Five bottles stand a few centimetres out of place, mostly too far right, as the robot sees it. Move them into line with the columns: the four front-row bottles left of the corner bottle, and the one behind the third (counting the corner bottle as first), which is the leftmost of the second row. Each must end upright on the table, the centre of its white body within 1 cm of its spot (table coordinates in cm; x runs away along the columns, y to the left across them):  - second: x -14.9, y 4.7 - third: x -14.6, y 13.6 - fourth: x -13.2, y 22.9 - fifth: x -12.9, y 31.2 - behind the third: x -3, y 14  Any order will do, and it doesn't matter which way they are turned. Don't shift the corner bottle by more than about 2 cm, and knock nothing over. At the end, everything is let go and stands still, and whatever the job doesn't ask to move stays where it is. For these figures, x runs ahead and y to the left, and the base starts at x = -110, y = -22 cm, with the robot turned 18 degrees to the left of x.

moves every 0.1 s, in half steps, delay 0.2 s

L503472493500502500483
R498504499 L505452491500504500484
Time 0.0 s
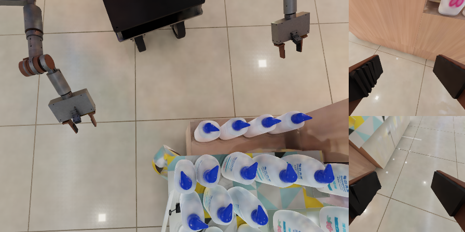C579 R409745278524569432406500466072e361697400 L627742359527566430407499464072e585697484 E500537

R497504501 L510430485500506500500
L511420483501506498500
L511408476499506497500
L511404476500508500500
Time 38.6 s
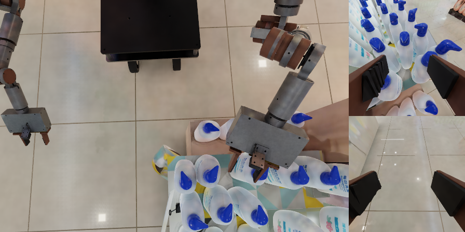C579 R360745263503569428400500496072e351697393 L540650237471564429407500538054e587661334 E500537

L482502503
L484502503500504500500
L484502503
L486502503
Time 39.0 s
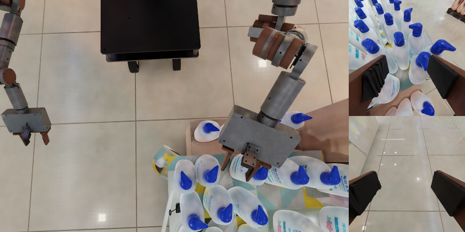C579 R360745263503569428400500496072e351697393 L536650238470564429408500540054e586661334 E500537

L488502503
L490502501500502500500
L490500501
L490500501
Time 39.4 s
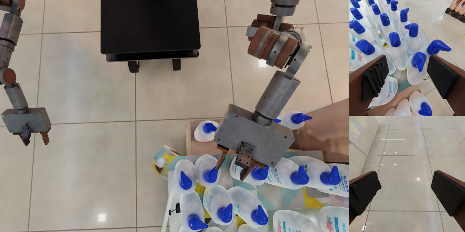C579 R360745263503569428400500496072e351697393 L533650238468564430409500541054e584661334 E500537

L492502502
L492502502
L492500502500502500500
L494500502
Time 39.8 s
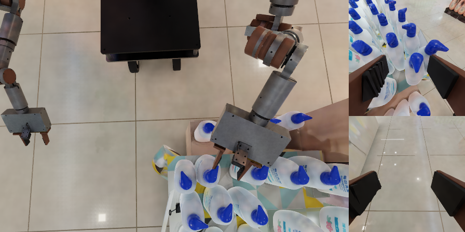C579 R360745263503569428400500496072e351697393 L531651238468564430409500542054e583661334 E500537

L496500502
L494500502
L494502500
L494502500
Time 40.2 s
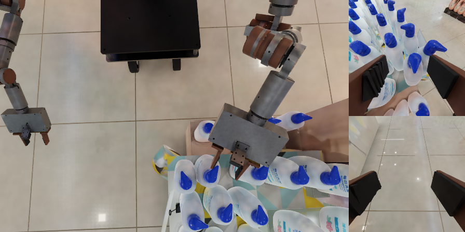C579 R360745263503569428400500496072e351697393 L530651239467564430409500542054e583661334 E500537

L496500502
L496500502500502500500
L494500500
L496502500
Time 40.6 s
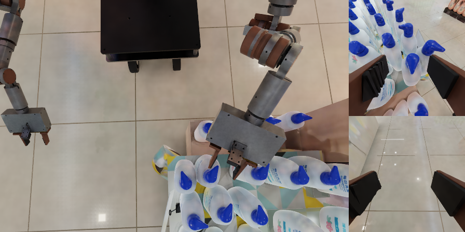C579 R360745263503569428400500496072e351697393 L529651239467564430409500542054e582661334 E500537

L496502502
L494500502
L496500502
hold
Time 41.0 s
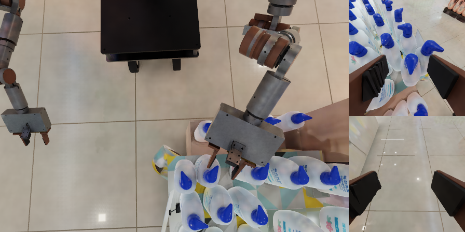C579 R360745263503569428400500496072e351697393 L527651239467564430410500543054e582661334 E500537

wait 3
L494508492
L489516485
L487520487
L489518487
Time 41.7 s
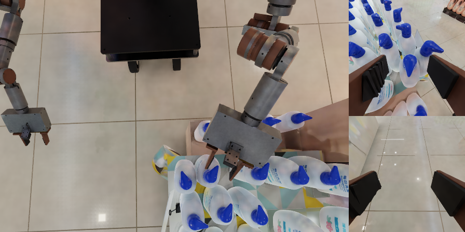C579 R360745263503569428400500496072e351697393 L526652238467564430410500543054e581661334 E500537

L493520490
L494522492
L496522492
L496520492
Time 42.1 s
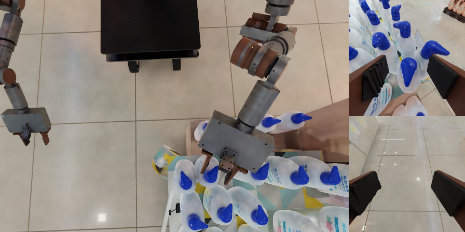C579 R360745263503569428400500496072e351697393 L524656235467563430410500543054e580662334 E500537

L496518494502502500500
L498514496
L498512496
L498514496
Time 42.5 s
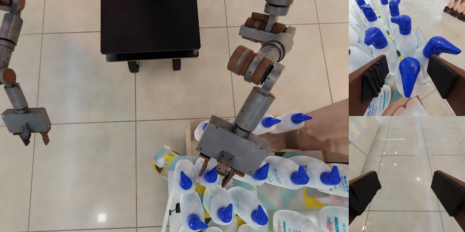C579 R360745263503569428400500496072e351697393 L523660233467564431410500544054e580663335 E500537

L498512496
L498510496
L498508496
L500506498500500500471
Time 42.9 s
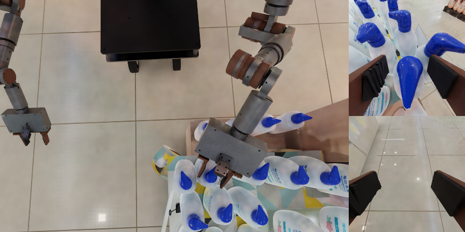C579 R360745263503569428400500496072e351697393 L523663232466564431410500544054e580663335 E500537

L500502500500500500471
L500500500500500500489
L500500500500500500489
L500500502500500500489
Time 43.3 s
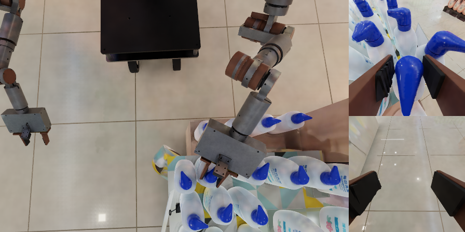C579 R360745263503569428400500496072e351697393 L523663232466564431410500544037e579663335 E500537

L500490500
L500478500
L508480500
L512486501
L508492500
L502496500
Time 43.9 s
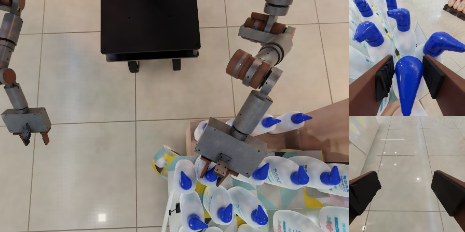C579 R360745263503569428400500496072e351697393 L523662233466565432410499544037e579663335 E500537

hold
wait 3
L512500501
L522500503
L514500501
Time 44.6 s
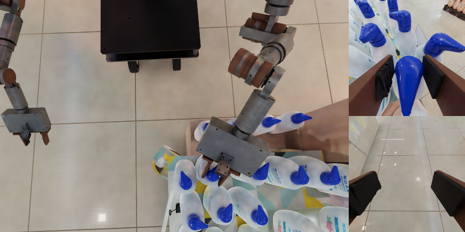C579 R360745263503569428400500496072e351697393 L524661233466565432410499544037e580663335 E500537

L512500501
L518500503
L518500501
L516500501
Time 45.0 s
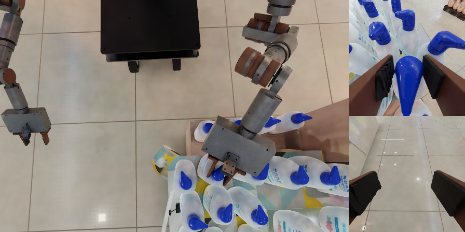C579 R360745263503569428400500496072e351697393 L528661234466565432410499544037e583663335 E500537

L510500503
L510500503
L510500501
L510500501
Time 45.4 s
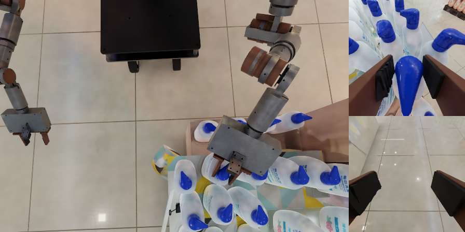C579 R360745263503569428400500496072e351697393 L530661234466565432410499544037e585663336 E500537

L510500501
L510500501
L506504500
L504506500
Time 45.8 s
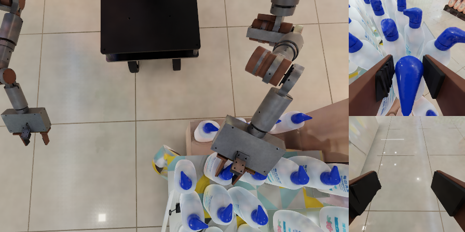C579 R360745263503569428400500496072e351697393 L533661234466565432410499544037e586664336 E500537

L502506502
L502506500
L502506500
L502506500
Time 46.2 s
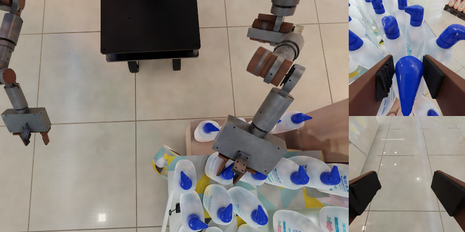C579 R360745263503569428400500496072e351697393 L533662234466565432410499544037e587664337 E500537

L502506500
L500504500
L500506500
L500506500
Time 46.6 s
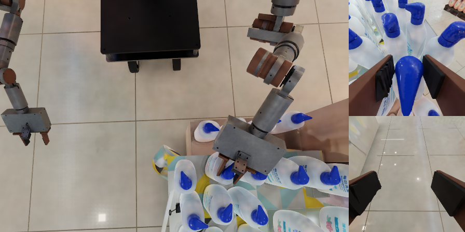C579 R360745263503569428400500496072e351697393 L534663234466565432410499544037e587665337 E500537

L500506500
L500506500
L500506502
L500506502
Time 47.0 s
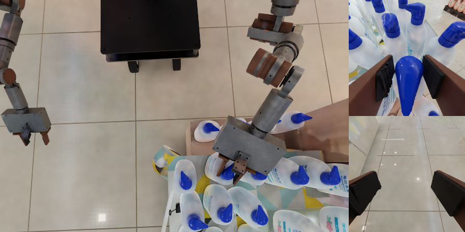C579 R360745263503569428400500496072e351697393 L534663234466564431410499544037e587665337 E500537

L500506500
L500504500
hold
hold
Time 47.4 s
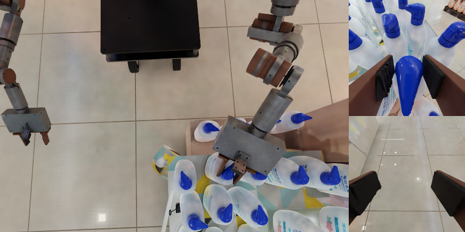C579 R360745263503569428400500496072e351697393 L534663234466564431410499544037e587665338 E500537

hold
L500502500500500500514
L500500500500500500513
hold
hold
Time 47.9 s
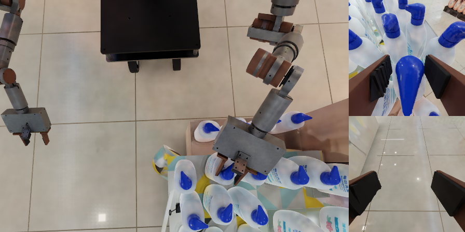C579 R360745263503569428400500496072e351697393 L534663234466564431410499544050e587665338 E500537

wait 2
L500478500500496500500
L500454500500492500500
L506434492498488500505
L513426487500486500505
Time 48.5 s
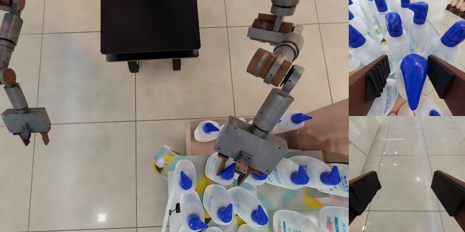C579 R360745263503569428400500496072e351697393 L535661234468565431409500542050e587664336 E500537

L515454483500490502500
L519486481
L521500481500496500500
L521498481500494500500
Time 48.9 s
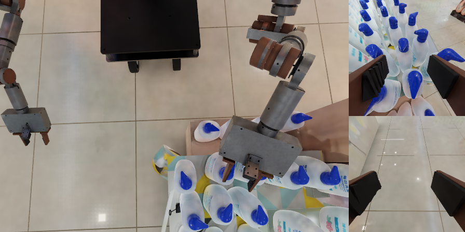C579 R360745263503569428400500496072e351697393 L537649231473564428406499535054e584658331 E500537

L521498483
L521500481500496500500
L521500481500494498500
L515498487
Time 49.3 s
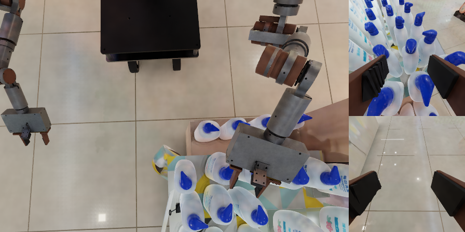C579 R360745263503569428400500496072e351697393 L542650227475564427405499531054e585656330 E500537

L515500487500496500500
L521502483
L519502483500496500500
L519502485500494500500
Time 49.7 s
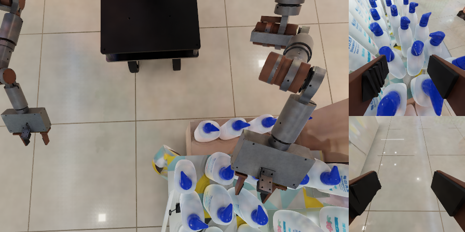C579 R360745263503569428400500496072e351697393 L546650223478564427404500528054e586655330 E500537

L517502487
L515502487500496500500
L513502489
L511502491500498500500
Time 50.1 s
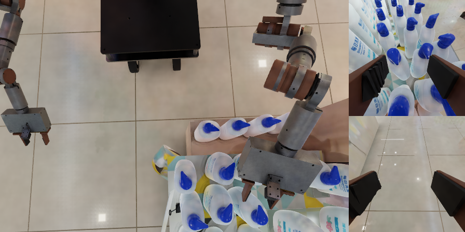C579 R360745263503569428400500496072e351697393 L549651220480564426403500525054e587654329 E500537

L511500491
L508500492500498500500
L508502492
L508502492500498500500
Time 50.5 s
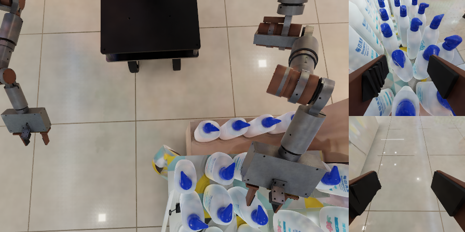C579 R360745263503569428400500496072e351697393 L551651218481564426403500524054e587653329 E500537

L508500494
L506500494
L506502494500498500500
L506500496
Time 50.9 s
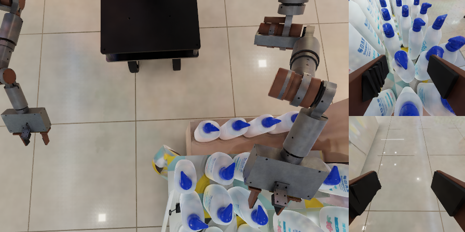C579 R360745263503569428400500496072e351697393 L553651217482564425403500523054e588652328 E500537

L504500496
L504500496
L504500498
L504500496
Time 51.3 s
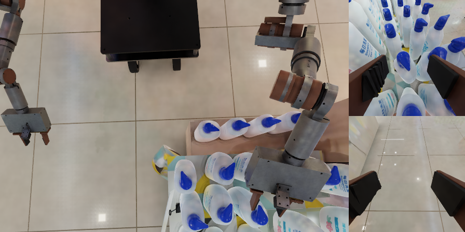C579 R360745263503569428400500496072e351697393 L554651216483564425402500522054e588652328 E500537

L504500496500498500500
L504500496
L502502496
L504502498
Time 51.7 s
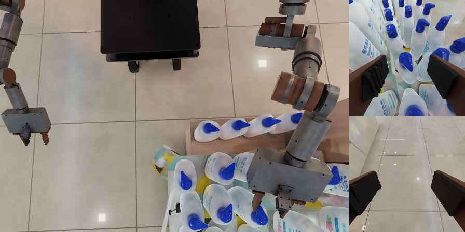C579 R360745263503569428400500496072e351697393 L555651215483564425402500522055e588652328 E500537

L504500498
L504500496
L504500496500498500500
hold
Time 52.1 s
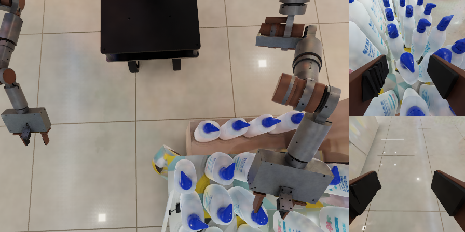C579 R360745263503569428400500496072e351697393 L556652215484564425402500521055e588652328 E500537

hold
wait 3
L498510494
L499520486
L497524486
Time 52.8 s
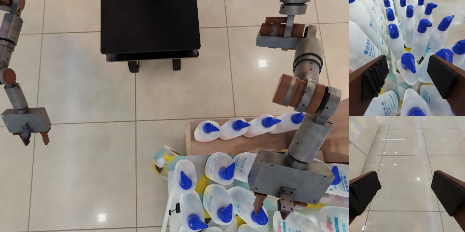C579 R360745263503569428400500496072e351697393 L556652214484564425402500521055e588651328 E500537

L497522488
L499522488
L499520488
L497518490
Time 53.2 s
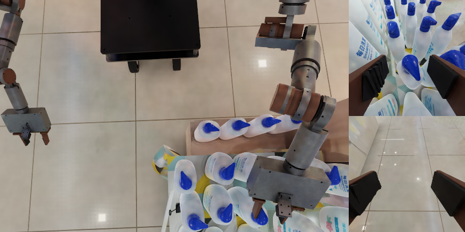C579 R360745263503569428400500496072e351697393 L556656211484564425402499520055e588651328 E500537

L497516490
L499516490
L500510494
L498508496
